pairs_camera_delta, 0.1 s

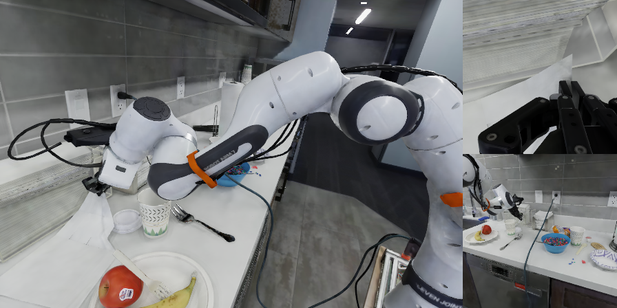R -359 100 672, -61 55 57, 53 -24 81, 9. Camera 487, 13 -91 -40

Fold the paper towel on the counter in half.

position x=+3 y=-4 z=-3 rotation rx=+0.2 ry=+0.0 rz=+0.0 grip=-9
